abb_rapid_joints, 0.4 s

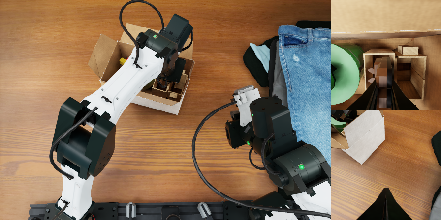R joints 24 50 47 -45 3 4, 241 -155 203, 64 21 -74, 32 -95 1, 0. L joints -33 121 103 -58 -3 -13, 402 9 116, 26 -9 -96, -32 -95 1, 16. Camera 29 35 866, 32 -3 -95, -1 -100 2
T_ROB_R: MoveAbsJ [24.0,49.9,46.7,-44.9,2.8,3.6], vmax, fine, tool0;
T_ROB_R: g_MoveTo 0.0;
T_ROB_L: MoveAbsJ [-32.6,120.5,103.5,-58.0,-3.2,-13.4], vmax, fine, tool0;
T_ROB_L: g_MoveTo 16.2;

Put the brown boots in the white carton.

T_ROB_R: g_MoveTo 0.3;
T_ROB_L: MoveAbsJ [-32.6,120.4,101.2,-56.8,-3.5,-13.7], vmax, fine, tool0;
T_ROB_L: g_MoveTo 13.0;
